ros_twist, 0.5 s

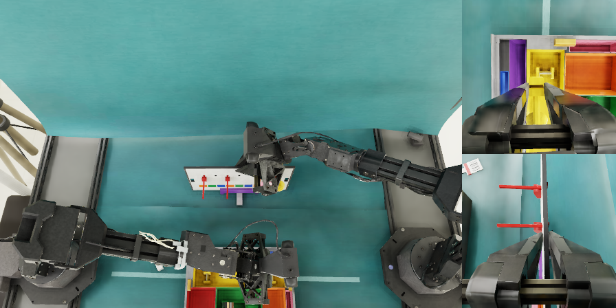R 207 -2 191, 3 73 -69, 100 0 5, 5. L -18 -72 93, 6 -45 -89, -100 -4 -5, 15. Camera -147 -4 1031, 42 3 -91, 2 -100 -2

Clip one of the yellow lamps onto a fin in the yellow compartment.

right_twist: {linear: {x: 0.000, y: 0.000, z: 0.000}, angular: {x: 0.00, y: 0.00, z: 0.00}}
right_gripper: {position: 0.000}
left_twist: {linear: {x: -0.001, y: -0.003, z: -0.035}, angular: {x: -0.01, y: -0.01, z: 0.00}}
left_gripper: {position: 0.000}
